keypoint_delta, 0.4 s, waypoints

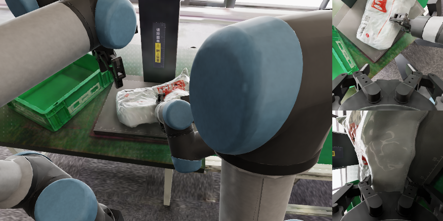R -10 602 548, -18 72 67, 18 69 -70, 71. L -151 389 489, 1 100 2, 62 0 -78, 85. Camera 702, 2 73 68, 100 -2 0

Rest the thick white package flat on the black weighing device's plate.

R498507499499490510504510490 L500500500
